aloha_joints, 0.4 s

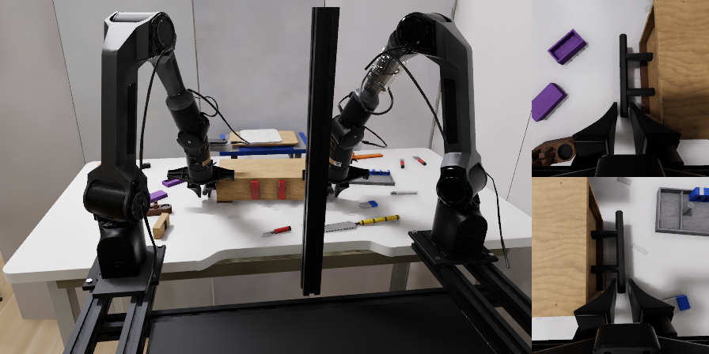R joints 41 106 -40 -70 23 111, 292 -150 24, 45 -5 -89, -10 -100 0, 17. L joints -28 106 -39 81 11 -101, 323 181 25, 46 -4 -89, -9 -100 -1, 18. Camera -617 126 475, 91 -10 -40, -11 -99 0
[-0.487, 1.849, -0.675, 1.406, 0.189, -1.755, 0.18, 0.720, 1.848, -0.694, -1.213, 0.402, 1.929, 0.17]

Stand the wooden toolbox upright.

[-0.486, 1.848, -0.672, 1.400, 0.193, -1.753, 0.10, 0.720, 1.847, -0.692, -1.202, 0.401, 1.916, 0.08]
